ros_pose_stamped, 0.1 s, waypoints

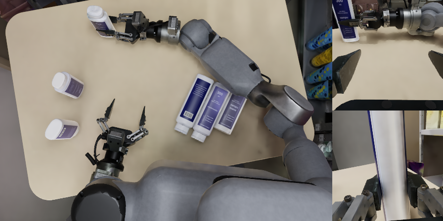R 458 352 73, 0 100 -1, 100 0 0, 33. L 221 228 119, 96 -12 -27, -12 -99 0, 88. Camera 146 117 1045, 7 0 -100, 11 -99 0
right_pose: {position: {x: 0.4579, y: 0.3519, z: 0.0725}, orientation: {x: -0.504, y: -0.503, z: -0.497, w: 0.496}}
right_gripper: {position: 0.0325}
left_pose: {position: {x: 0.2214, y: 0.2281, z: 0.1188}, orientation: {x: 0.794, y: -0.048, z: 0.605, w: 0.039}}
left_gripper: {position: 0.0882}

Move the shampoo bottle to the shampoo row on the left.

right_pose: {position: {x: 0.4560, y: 0.3540, z: 0.0769}, orientation: {x: -0.500, y: -0.503, z: -0.499, w: 0.499}}
right_gripper: {position: 0.0000}
left_pose: {position: {x: 0.2215, y: 0.2280, z: 0.1188}, orientation: {x: 0.794, y: -0.048, z: 0.605, w: 0.039}}
